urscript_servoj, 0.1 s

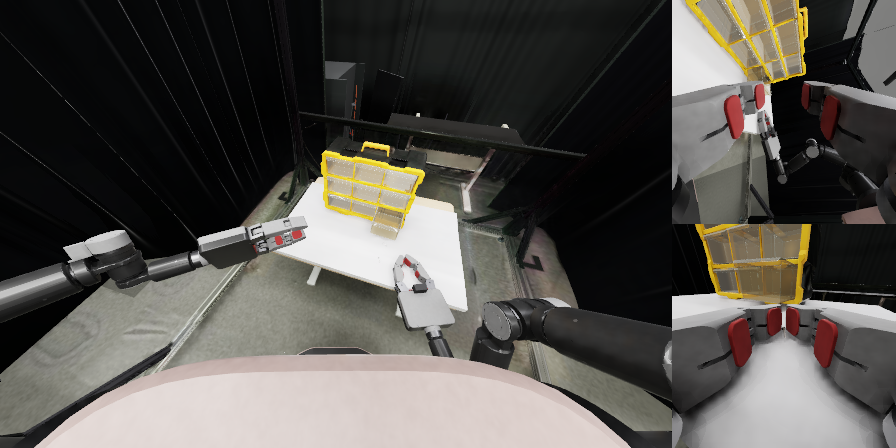R joints -60 88 86 60 -2 -115 1, 478 -277 20, 99 7 -8, 7 -100 0, 12. L joints -106 -36 140 -106 -159 23 41, 459 99 228, 44 -90 -9, -24 -21 95, 61. Torso joints 26. Base. Camera 78 -1 681, 66 -1 -75, -1 -100 0
servoj([-1.0413, 1.5418, 1.5078, 1.0472, -0.0428, -2.0127, 0.0095]) # right
rq_move(226) # right
servoj([-1.8550, -0.6299, 2.4461, -1.8543, -2.7732, 0.3998, 0.7128]) # left
rq_move(109) # left
set_torso([0.026])
set_base([0.000, 0.000, 0.0000])

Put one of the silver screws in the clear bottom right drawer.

servoj([-1.0353, 1.5414, 1.5078, 1.0613, -0.0442, -2.0207, 0.0083]) # right
rq_move(110) # left
set_base([0.000, 0.000, 0.0001])
